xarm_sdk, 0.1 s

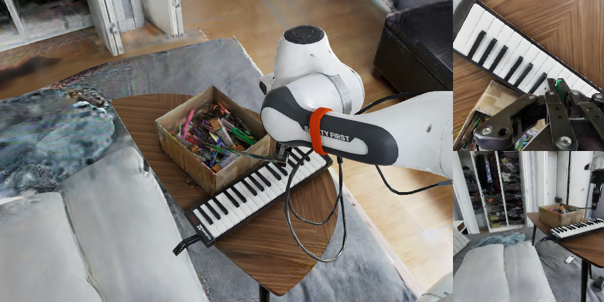R 450 -2 149, -1 1 -100, -64 76 1, 9. Camera -15 459 973, 52 -35 -78, -55 -84 1
arm.set_servo_cartesian([450.4, -1.8, 149.4, 179.3, 0.2, -139.9])
arm.set_gripper_position(83)

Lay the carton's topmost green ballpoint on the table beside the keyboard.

arm.set_servo_cartesian([407.1, -9.6, 134.0, 179.5, 3.8, -134.4])
arm.set_gripper_position(0)
